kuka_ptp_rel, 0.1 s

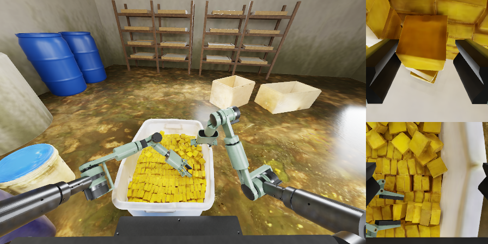R joints 142 -103 -92 -89 -8 115 22, 623 -139 441, 41 -1 -91, -1 -100 1, 75. L joints 36 99 -46 -37 -87 59 -115, 554 -67 263, -19 -73 -66, 98 -9 -19, 46. Torso joints 159. Base. Camera 102 -2 1027, 79 -2 -61, -1 -100 2

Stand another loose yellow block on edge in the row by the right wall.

L: PTP_REL {A1 0.01, A2 -0.55, A3 0.36, A4 -2.10, A5 0.33, A6 0.14, A7 -1.33}
L: GRIP(47.7)
